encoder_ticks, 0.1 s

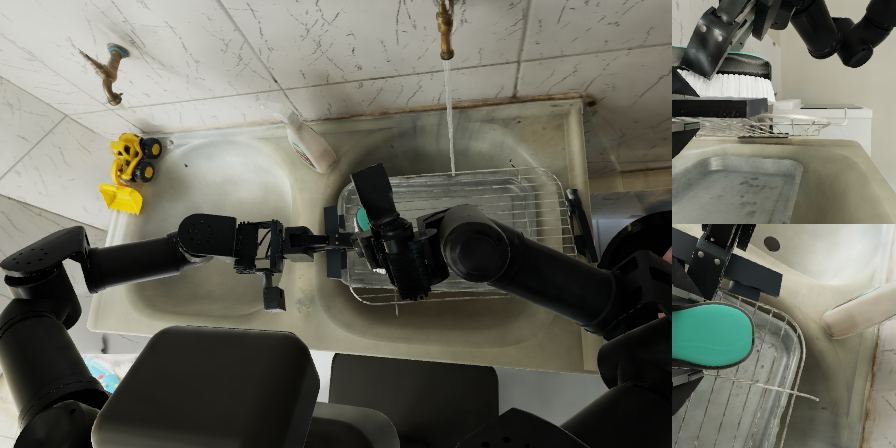R joints -33 -42 45 -131 -126 47 -78, 336 -38 160, 39 38 -84, 41 -89 -21, 50. L joints 111 123 68 -107 -42 -18 30, 330 22 126, 9 -99 -10, 1 10 -99, 14. Camera 145 -196 867, 27 30 -91, 8 -95 -29
1675,1571,2562,555,614,2582,1163,50,3310,3445,2816,826,1572,1839,2387,14

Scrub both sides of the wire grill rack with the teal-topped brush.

1672,1571,2560,555,613,2582,1161,1,3310,3445,2816,826,1572,1839,2387,0
